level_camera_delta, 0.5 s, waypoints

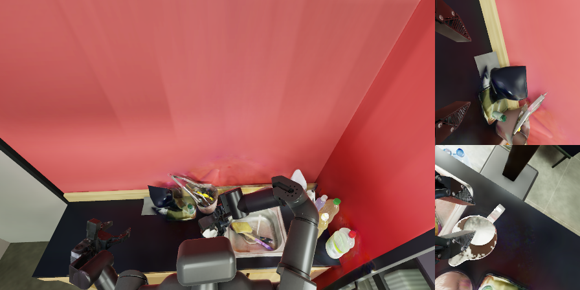R -51 1133 397, -25 96 -14, -52 -1 85, 48. L -519 1041 415, 25 60 76, 95 1 -32, 103. Camera 1286, -2 73 68, 100 3 0

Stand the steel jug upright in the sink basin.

R492543491498499499455
